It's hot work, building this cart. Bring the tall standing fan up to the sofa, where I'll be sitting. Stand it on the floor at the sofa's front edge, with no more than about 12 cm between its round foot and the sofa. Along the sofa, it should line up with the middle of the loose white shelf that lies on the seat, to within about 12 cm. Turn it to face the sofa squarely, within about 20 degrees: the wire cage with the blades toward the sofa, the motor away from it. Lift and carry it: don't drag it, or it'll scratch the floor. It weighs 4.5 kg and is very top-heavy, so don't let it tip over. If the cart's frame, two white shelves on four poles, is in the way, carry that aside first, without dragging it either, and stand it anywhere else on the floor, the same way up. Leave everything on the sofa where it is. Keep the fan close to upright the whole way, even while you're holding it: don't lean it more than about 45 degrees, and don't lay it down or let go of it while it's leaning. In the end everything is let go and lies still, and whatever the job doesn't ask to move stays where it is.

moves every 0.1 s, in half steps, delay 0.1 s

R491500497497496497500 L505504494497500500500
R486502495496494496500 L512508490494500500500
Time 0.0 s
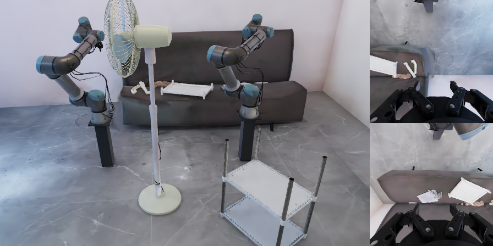C530 R626672865498589546400500494088 L310667853499586551400502495087

R463504484490482488500 L533522470483500501500
R443504477485474481500 L553534454475500501500
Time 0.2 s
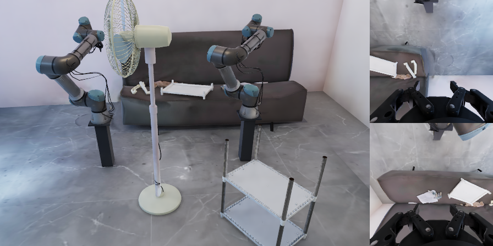C530 R625672864498589545400501493088 L310668852499587549400502495087

R414502461482460472500 L582548429463500504500
R389500449477448465500 L603560410456502506500
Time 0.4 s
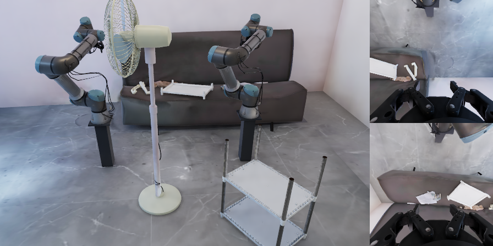C530 R622672863499590543401504488088 L313670850499589545400502495087

R372498438479440461500 L621568394452502510500
R361494429480434460500 L629570382451502515500
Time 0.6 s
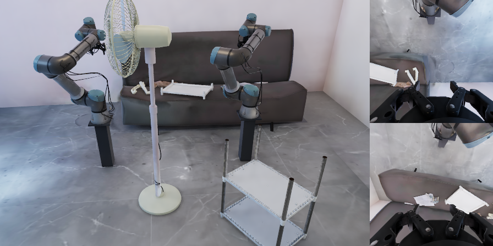C530 R616673860501592538403510478088 L320673845499593537400501495087

R356490423484430458500 L631570376456500521500
R354488419489428459500 L631568371460500526500
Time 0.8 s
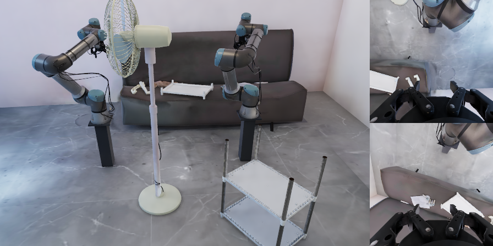C530 R607673856503594534408516465088 L328678838497596527400498496087

R354484413494426462500 L627566369467500530500
R355482409499424463500 L622564368474502534500
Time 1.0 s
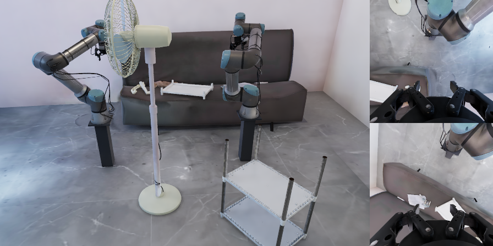C530 R598672852506594532416522451088 L336682831492598518400493496087

R356482405504424466500 L618562367483502536500
R358482401507422469500 L614562366492504539500
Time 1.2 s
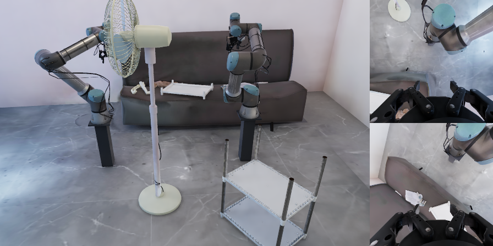C530 R589671846508594533427528438088 L344686823486598512401486497087

R360482398510422471500 L610560367500506538500
R362484396513420474500 L604558367508508538500
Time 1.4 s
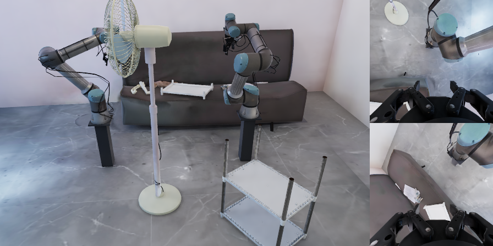C530 R581670841509593535440533427088 L351690815479597509402479499087

R364486393516420477500 L597556366518510533500
R367486390518420481500 L593556365524512530500
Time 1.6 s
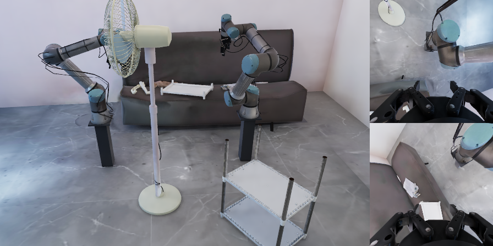C530 R572669835508592539455538419088 L358693807471595511404471500087

R371488389519418482500 L587554362529514524500
R374488386521418486500 L583554361533518520500
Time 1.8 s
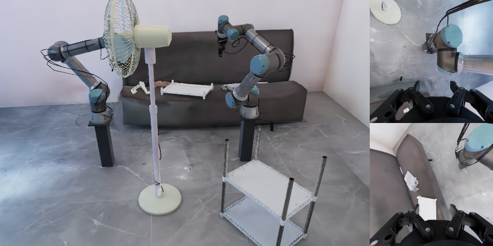C530 R564668828505590543471543414088 L364697799465593516406465501087

R377490383522418488500 L575554360536520514500
R379490380522418491500 L570554357539522508500
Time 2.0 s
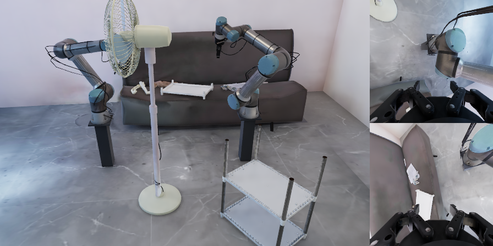C530 R556668821500588547487547413088 L369700791462590523408461502087

R382492377522418494500 L563556356540524504500
R383492373522418494500 L555556355540526499500
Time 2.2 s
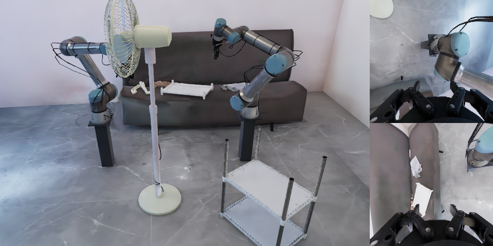C530 R549667814493586551503551414088 L374703782461587531409458503087

R386492370524416495500 L548556354539528493500
R390492368524416495500 L544556353538530489500
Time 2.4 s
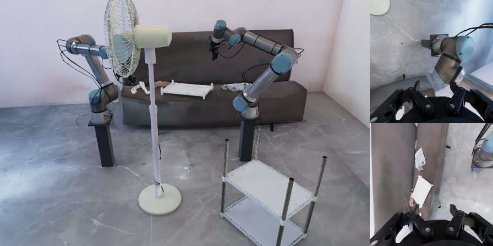C530 R542667807485583553518555419088 L378706773463584540409458504087

R394494364525416496500 L538554353535530486500
R397494361524418498500 L536554353532532483500
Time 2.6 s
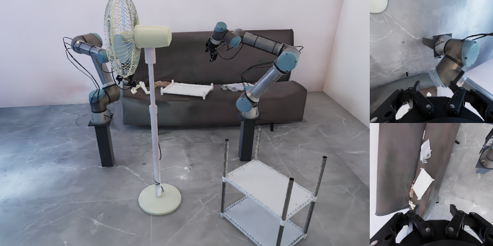C530 R535666799477581554533559426088 L381710765467581549409459506087

R400492358525418499500 L530554353529534481500
R404492356527418500500 L526552352528534479500
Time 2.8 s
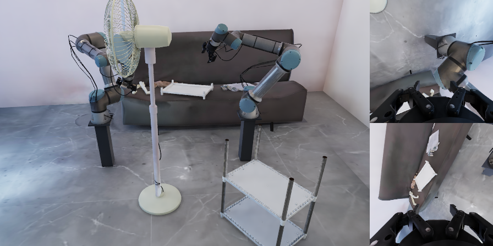C530 R528666791468578553545562436088 L383713756473578557408462510087

R407492353528420502500 L523552352525534476500
R411490352531420502500 L520550352522536477500
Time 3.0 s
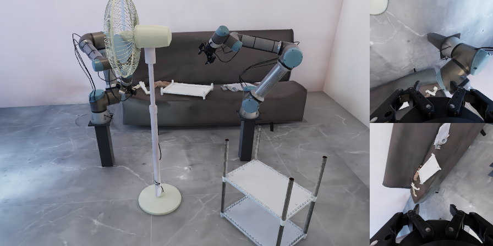C530 R522665783459576551555565448088 L385716747481576563407465514087

R414490349531420502500 L518548351520536475500
R418490347533420503500 L518546351519536477500
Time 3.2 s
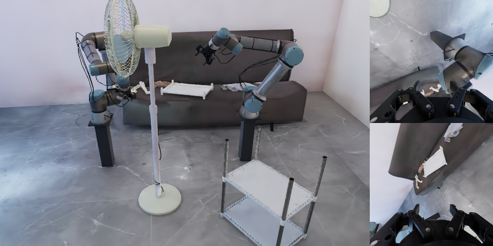C530 R517665774450572548563568462088 L386719738489573568407469519087

R422488346534422504500 L517544349517534475500
R423488344536422506500 L517544349517534475500
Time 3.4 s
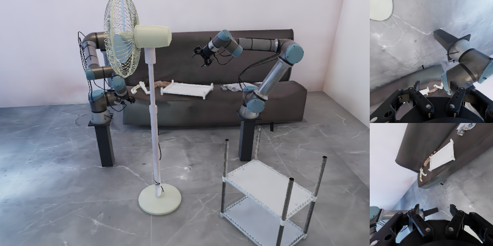C530 R512664765442569543567570478088 L387722729498570571407472525087

R428486343537424507500 L518542348516534477500
R430484343540424510500 L520540346516534477500
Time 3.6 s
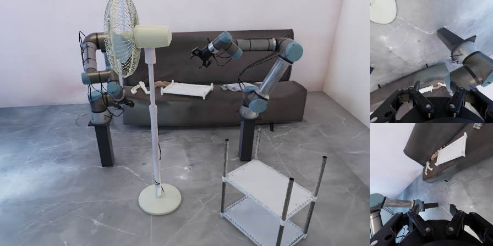C530 R507663756435565538569572495088 L388724720507568573408476531087

R432484341541426511500 L522538343516532477500
R435482341543426513500 L525538343516532477500
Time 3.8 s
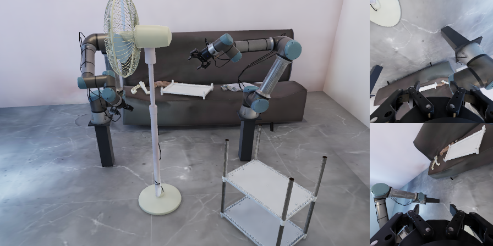C530 R502662746428561532567573511088 L390727711515564575409479536087

R436482340544428514500 L529536342517530475500
R437480341547428517500 L534536340517528475500
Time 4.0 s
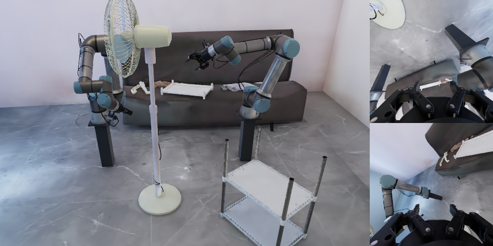C530 R498661737422557526562573528088 L391729702523561576411482542087

R437480341549430518500 L538536339519526477500
R439478342550432522500 L542536340520524475500
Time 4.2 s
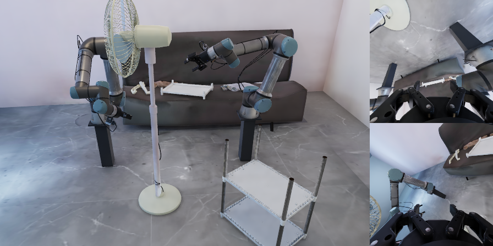C530 R494660727417552519555571544088 L393731692531557576413485546087

R439476342550434525500 L548536340520522475500
R439474342552434526500 L555536341523520475500
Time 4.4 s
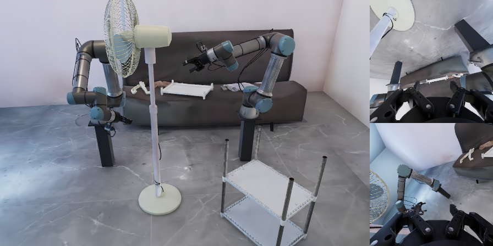C530 R490659718412547511544568559088 L396733683538552577414488550087

R440474344554436531500 L562536342524518474500
R440474344554438533500 L568536345524516474500
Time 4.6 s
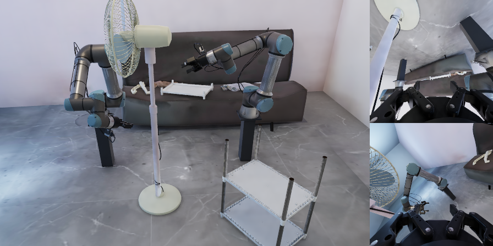C530 R487657708409541504532563571088 L399735673543546577416490553087

R440474344555442538500 L575536349526516472500
R442476345555444540500 L582536353526514472500
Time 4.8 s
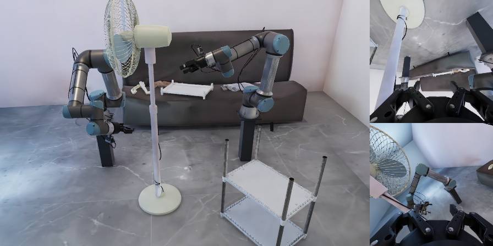C530 R483656699407535496517556581088 L403737663549539578417492556087

R443476346554446545500 L590536359527512471500
R443478346554448548500 L595536365529510469500
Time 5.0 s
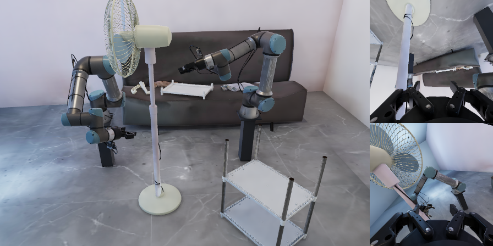C530 R479654689405529488503547588088 L408739654553532578419493558087

R446480349554450550500 L602536376529508469500
R448482351554452553500 L605534384530508468500
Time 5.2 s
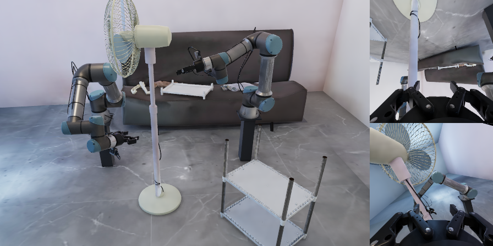C530 R476653680404521480489537592088 L413741646557524579420495559087

R454484362549456551500 L600530404527506471500
R460488376543462548500 L593526420524506474500
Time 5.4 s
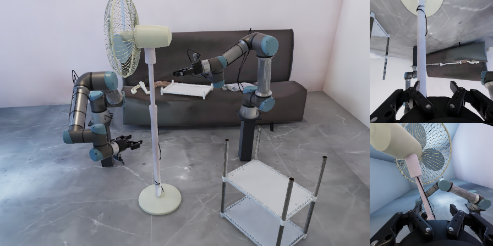C530 R472652671405514472476524594088 L420742639559515579420497560087

R470492403534470540500 L574520441519506479500
R479494426525478532500 L558516458515504484500
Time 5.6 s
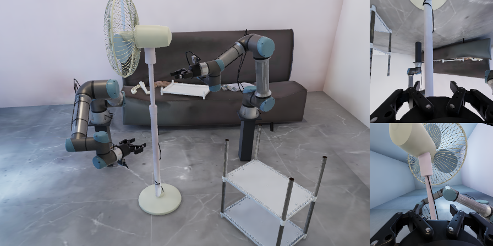C530 R470651663407507465466512593088 L425744633561508579421498561087

R487496452516486521500 L537510475510502490500
R492498471510492512500 L522506485505502494500
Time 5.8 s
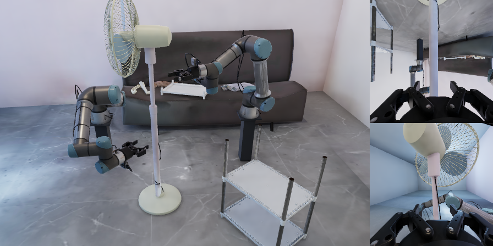C530 R468651659408503461461504592088 L429745631562503579421499562087

R495498485505496507500 L511504494
R497500492 L506504497
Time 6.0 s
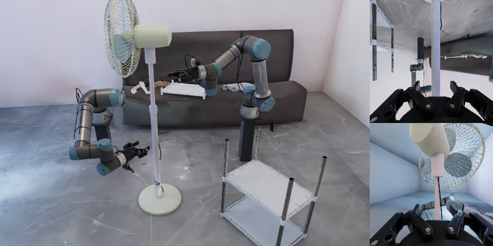C530 R468651657409501459459501591088 L431745630562501578422500562087

R498500496 L503502500
hold
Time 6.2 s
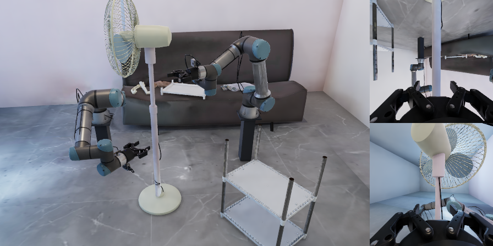C530 R468651656409500458458500591088 L431745629562500578422500562087

hold
hold
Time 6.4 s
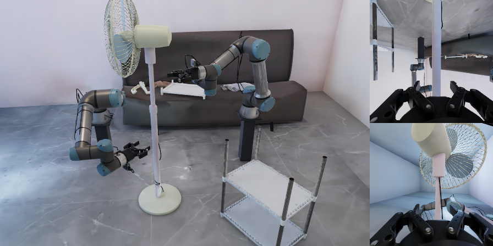C530 R468651656409500458458500591088 L431745629562500578422500562087

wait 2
L502500510
L504500531
L506500544
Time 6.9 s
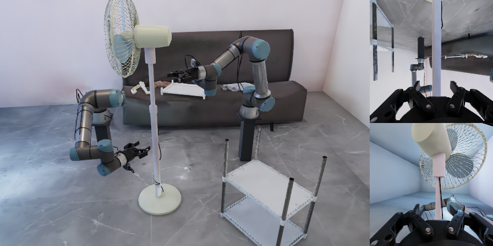C530 R468651656409500458458500591088 L431746630562500578422499562087

L504496539
L504494528
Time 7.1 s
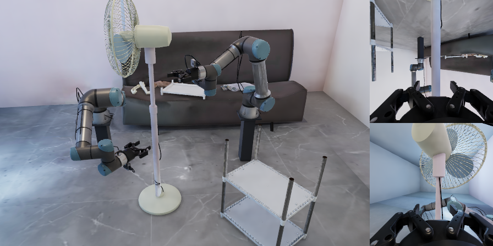C530 R468651656409500458458500591088 L432746632562500578422499562087

L501496517
L500496508
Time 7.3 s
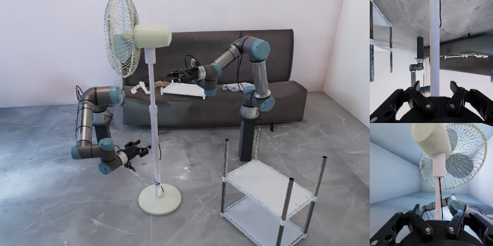C530 R468651656409500458458500591088 L432746634562500578422499562087

L499496504
L500496503
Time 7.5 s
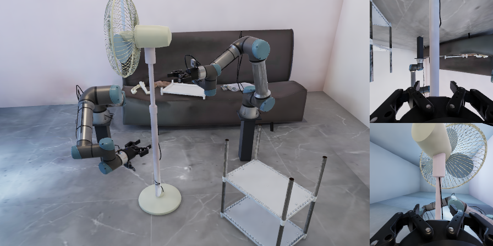C530 R468651656409500458458500591088 L432746635562500578422499562087

L500496500
hold
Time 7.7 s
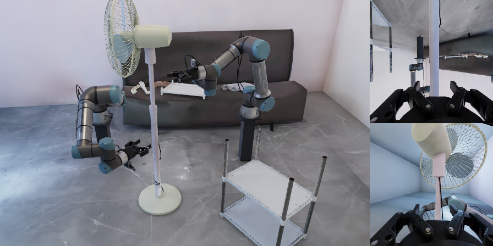C530 R468651656409500458458500591088 L432746635562500578422499562087

R487498502
R463498507
